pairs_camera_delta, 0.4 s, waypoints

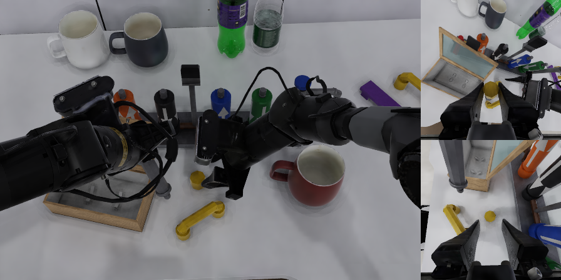R -1 53 741, -56 40 73, 3 -87 50, 43. L -108 9 632, 13 -1 99, 92 -38 -13, 27. Camera 719, -2 -50 -86

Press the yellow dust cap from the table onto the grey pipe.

R: position x=-21 y=+18 z=+29 rotation rx=+0.0 ry=+0.0 rz=+0.0 grip=-1 | L: position x=+0 y=+0 z=+0 grip=-14
